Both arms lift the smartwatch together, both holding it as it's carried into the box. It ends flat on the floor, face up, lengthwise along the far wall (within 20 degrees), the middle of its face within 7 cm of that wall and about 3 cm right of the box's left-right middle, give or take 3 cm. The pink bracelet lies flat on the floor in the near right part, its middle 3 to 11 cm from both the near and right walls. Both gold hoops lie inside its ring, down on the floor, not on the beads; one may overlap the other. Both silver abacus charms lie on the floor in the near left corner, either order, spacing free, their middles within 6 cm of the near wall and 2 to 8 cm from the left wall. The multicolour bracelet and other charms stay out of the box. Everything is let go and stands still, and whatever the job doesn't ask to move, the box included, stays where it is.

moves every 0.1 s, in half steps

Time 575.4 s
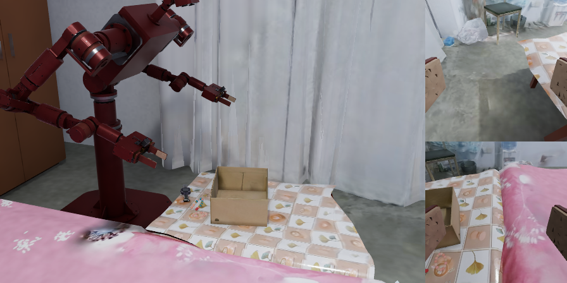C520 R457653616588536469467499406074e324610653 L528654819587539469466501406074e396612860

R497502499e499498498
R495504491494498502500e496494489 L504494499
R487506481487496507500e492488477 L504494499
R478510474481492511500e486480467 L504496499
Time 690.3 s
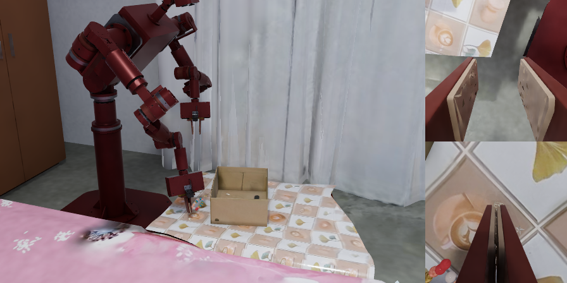C520 R479718646516595473412502453000e447608612 L483677761504597474400504502027e491634845

R503468514510468503500
R506468517510468503500e518454474
R513466525510470503500e524454485
R522464532510470503500
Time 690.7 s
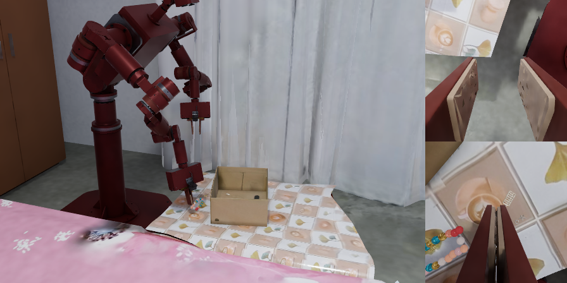C520 R481711651519597484426504433000e451599607 L483677761504597474400504502027e491634845

R529464539511468502500
R533464544511468502500
R534462547510470503500
R536460547510470503500
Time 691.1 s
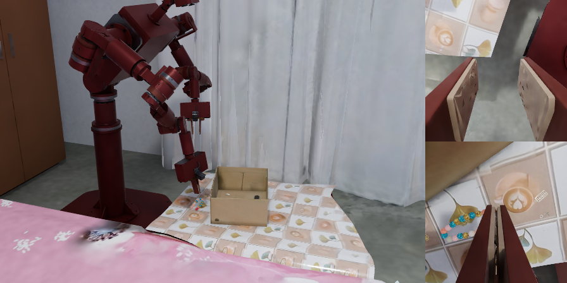C520 R487704660519598496444508418000e456591608 L483677761504597474400504502027e491634845

R536460547510468503500
R536460549510468503500
R535462549511470502500
R534462547511470500500
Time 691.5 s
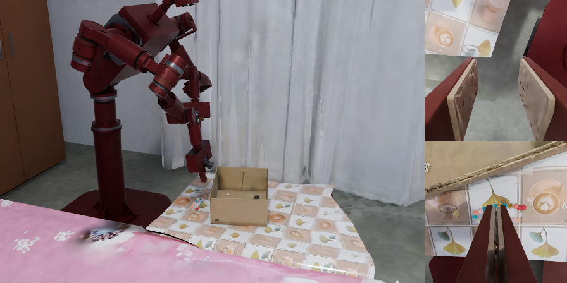C520 R494696670516598508465514407000e461583611 L483677761504597474400504502027e491634845

R534460547509470501500
R535460549510470503500
R536460549510470503500
R534462547510470503500
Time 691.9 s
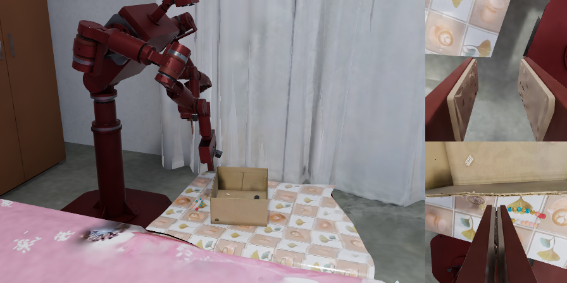C520 R501687680511598518488520403000e465577615 L483677761504597474400504502027e491634845

R521478529507484502500
R505492509
hold
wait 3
R494502489498510501524
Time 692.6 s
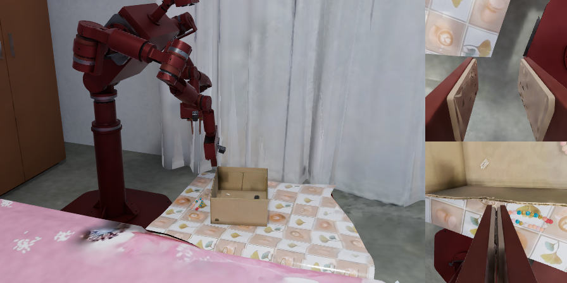C520 R504685683510597521492522403000e467575617 L483677761504597474400504502027e491634845

R487504481496522501524
R484504478494524502507
R484504478494522502500
R484504478496524501500
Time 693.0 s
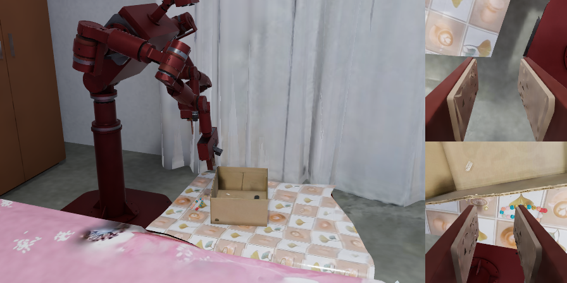C520 R500686678512598516472519406025e465575614 L483677761504597474400504502027e491634845

R484504478496524501500
R484504478496524499500
R481504477496524499500
R481504477494522502500
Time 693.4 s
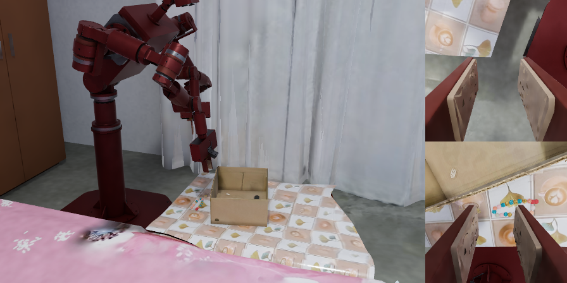C520 R497686673514598510455515412025e464576611 L483677761504597474400504502027e491634845

R484504478494524502500
R484504478496526501500
R484504478496524501500
R484504478496524501500
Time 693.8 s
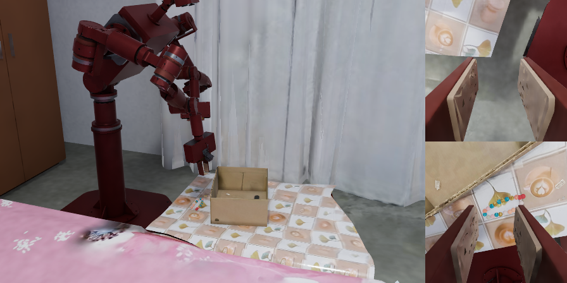C520 R493687668514599504438512422025e462578610 L483677761504597474400504502027e491634845

R484504478496524501500
R482504479494524502500
R482504479494524502500
R484504478496524501500
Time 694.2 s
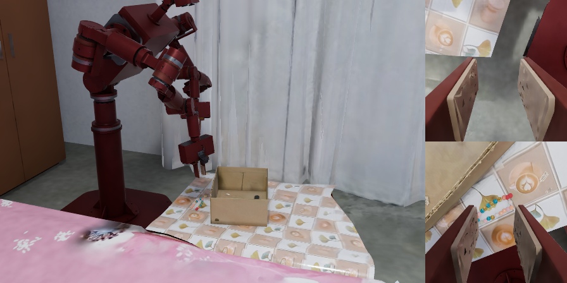C520 R489688664513599498425508435025e461579608 L483677761504597474400504502027e491634845

R484504478496524501500
R482504479496524501500
R482504479496524501500
R482504479496524501500
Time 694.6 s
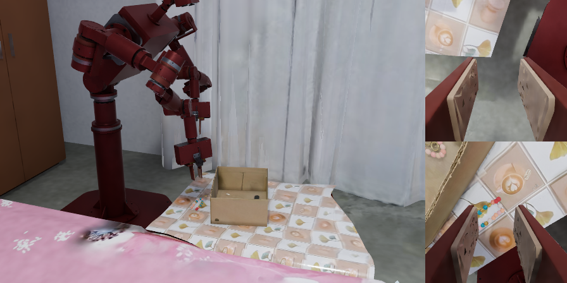C520 R486689660511599493415506448025e459581606 L483677761504597474400504502027e491634845

R484502478494524500500
R483504476494524502500
R482504479496524501500
R483504481496524501500
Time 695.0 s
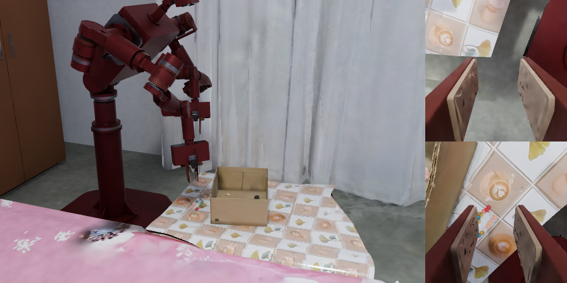C520 R482690655508599487406504466025e457583605 L483677761504597474400504502027e491634845

R485504482496520501500
R488502483496518501500
R488502485498516501500
R489502487498514501500
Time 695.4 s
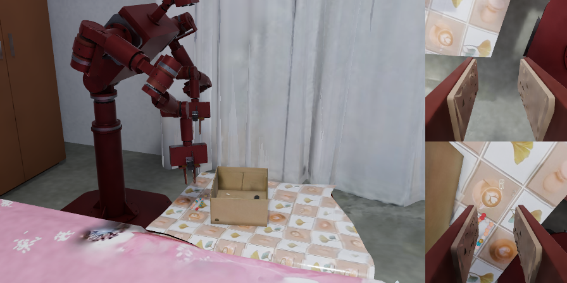C520 R480690651506599484402503479025e456584604 L483677761504597474400504502027e491634845

R489502487496514501500
R490502489498514501500
R492502490498512501500
R492502490498510501500
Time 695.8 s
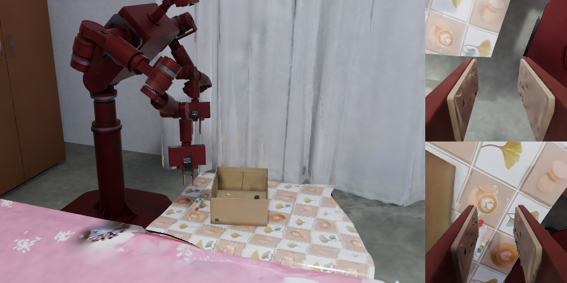C520 R478691649504598482401502488025e455585603 L483677761504597474400504502027e491634845

R493502492498510501500
R495502493498508501500
R496500495498506501500
R494500496500506500500
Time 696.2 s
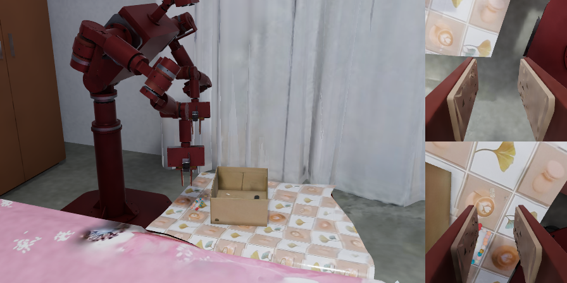C520 R477691648503598481400502494025e455585603 L483677761504597474400504502027e491634845

R494502496500506500500
R496502495498506501500
R496500495
R496500495500504500500
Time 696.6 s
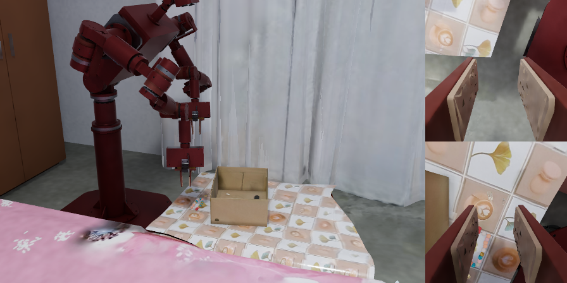C520 R476691647502598480400501498025e454586602 L483677761504597474400504502027e491634845

R497502497500506500500
R496500495498506501500
R496500495498506501500
R497502497
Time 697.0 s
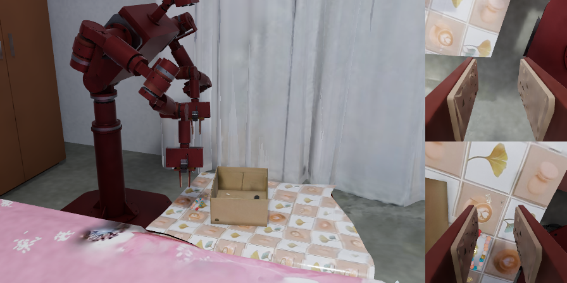C520 R475691646501598479400501502025e454586602 L483677761504597474400504502027e491634845

R497502497500504500500
R496500495500506500500
R496500495
R496500495498504501500
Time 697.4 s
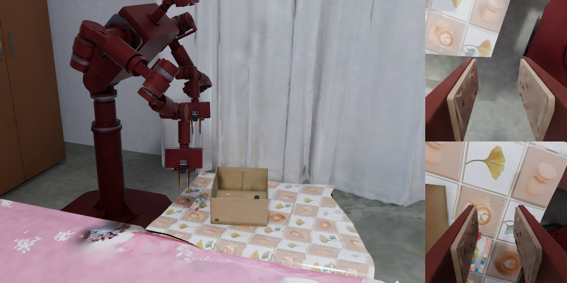C520 R475691645500598479400501505025e453586601 L483677761504597474400504502027e491634845

hold
hold
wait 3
R496502499e492506496
R485502501502502499500e481518490
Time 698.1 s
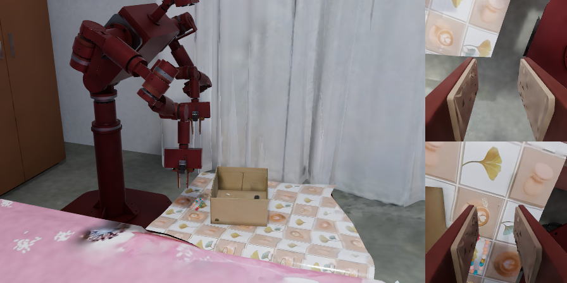C520 R474692645499598479400500507025e453587601 L483677761504597474400504502027e491634845

R483502500e478520487
R490502497e489510493
hold
hold
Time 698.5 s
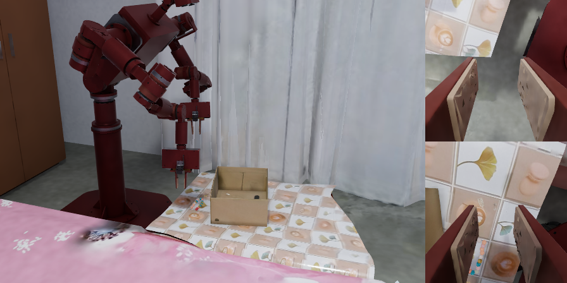C520 R472692645499598479400501508025e450590600 L483677761504597474400504502027e491634845

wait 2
R504508501e501506504
R514532503e500520513
R523560505e498538524
R527582505502502499500e495552534
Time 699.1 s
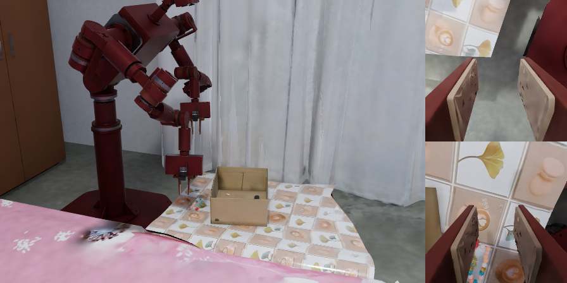C520 R475701645499598479400501508025e450595603 L483677761504597474400504502027e491634845

R526594501e492558537
R519596500e490560542
R511588496500498500500e487556541
R504570494e489544534
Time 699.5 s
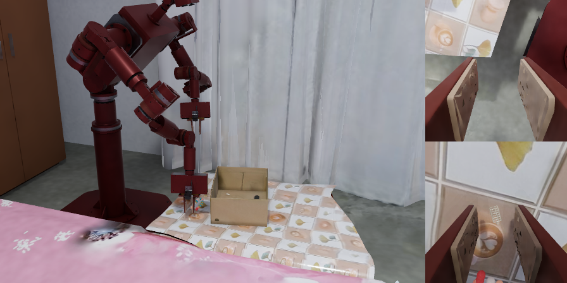C520 R479718644500598480400501508025e448605610 L483677761504597474400504502027e491634845

R499544498e494526524
R498516501e498512513
hold
hold
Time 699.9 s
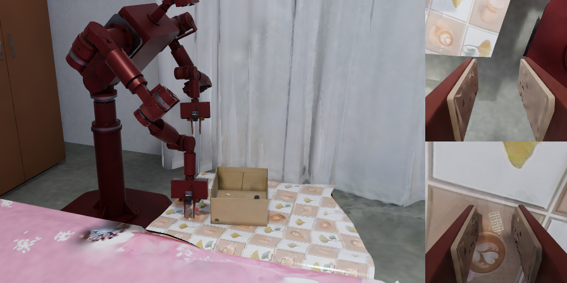C520 R480723644500598480400501508025e447609613 L483677761504597474400504502027e491634845

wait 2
R500504500498500501500
R500506500
R500506500
R500504500
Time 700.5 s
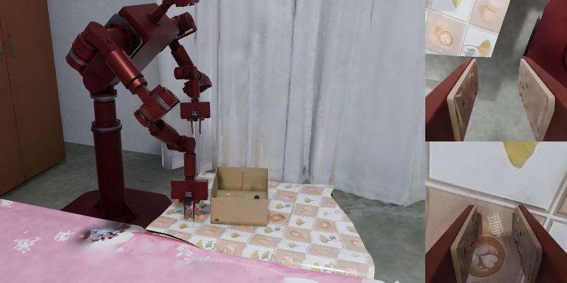C520 R479724643499598479400501508025e447609614 L483677761504597474400504502027e491634845

R500504500499500503500
R500504500
R501504502
R498506501
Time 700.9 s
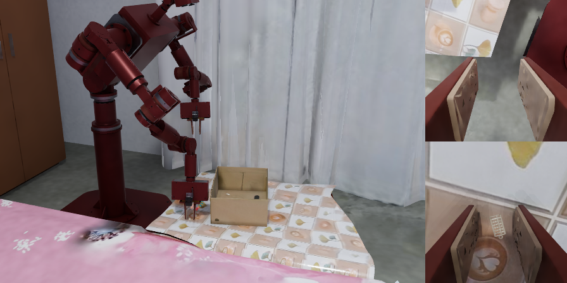C520 R480725643499598478400500507025e447610615 L483677761504597474400504502027e491634845

R500506500
R500506500
R500504500
R500504500
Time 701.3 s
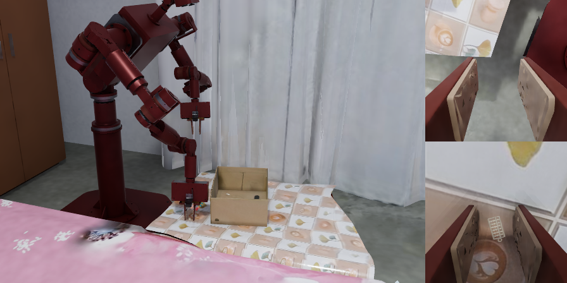C520 R480726643499598478400500507025e447610615 L483677761504597474400504502027e491634845

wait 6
R500502500
hold
hold
hold
hold
R500500500500500500493
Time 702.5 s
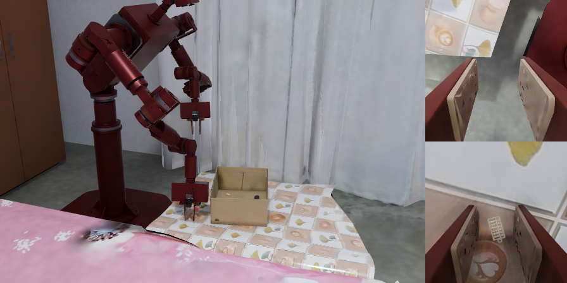C520 R480726643498598478400500508025e447611615 L483677761504597474400504502027e491634845

R500500500500500500493
R498500501500500500488
R500500500500500500489
R500500500500500500493
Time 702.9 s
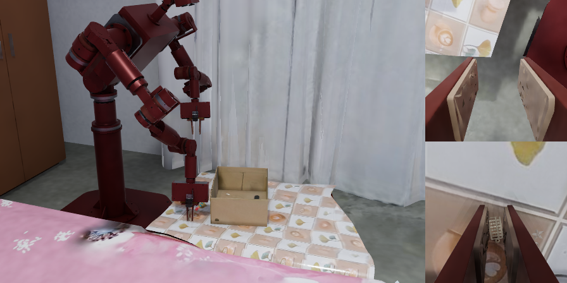C520 R480726643499598478400500507009e447611615 L483677761504597474400504502027e491634845

R500500500500500500494
R500500500500500500494
R500500500500500500495
R500500500500500500495
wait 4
R500474500
R500446500
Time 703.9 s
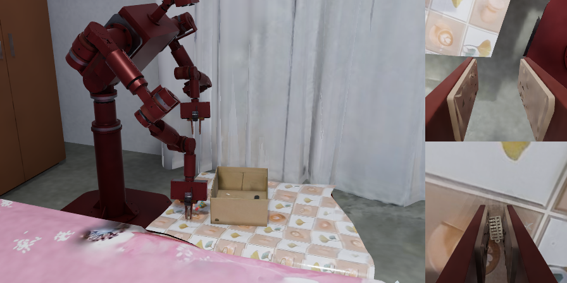C520 R479723644498598479400499507009e447609614 L483677761504597474400504502027e491634845

R503430497502488499492
R504422499504474499492
R509428507504468499492
R519438517504466499492
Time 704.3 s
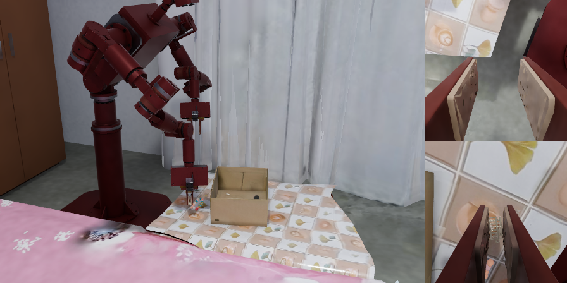C520 R480708646503598482401501488009e450599606 L483677761504597474400504502027e491634845

R528448530504466499492
R534454541504466499492
R538456548506464498492
R542456551506466500492
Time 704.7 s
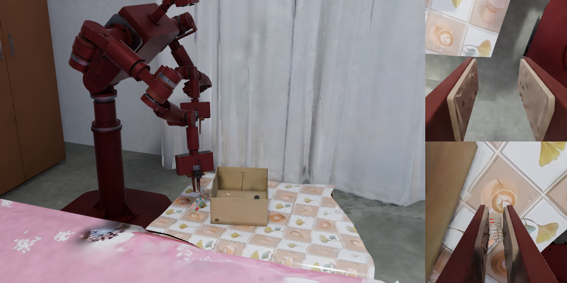C520 R487698654508599486407502462009e455592608 L483677761504597474400504502027e491634845

R540456552506466500492
R540456552506466498492
R542456551504466499492
R542456553504466499492
